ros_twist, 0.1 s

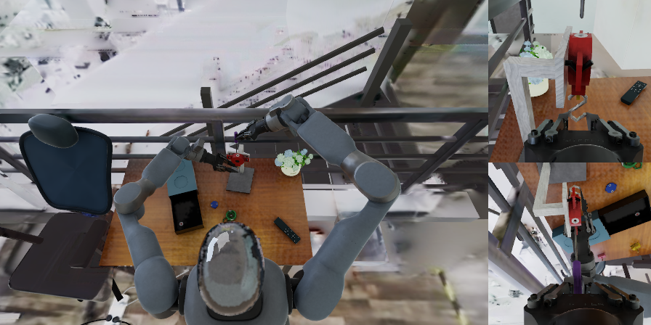R 592 2 416, 19 71 -68, -96 27 2, 12. L 589 14 170, -12 -86 -50, -99 13 2, 27. Camera -94 -32 1268, 55 1 -84, -1 -100 -1

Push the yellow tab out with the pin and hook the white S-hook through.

right_twist: {linear: {x: 0.000, y: 0.000, z: 0.000}, angular: {x: 0.00, y: 0.00, z: 0.00}}
right_gripper: {position: 0.000}
left_twist: {linear: {x: 0.000, y: 0.004, z: -0.005}, angular: {x: 0.00, y: 0.00, z: 0.00}}
left_gripper: {position: 0.066}
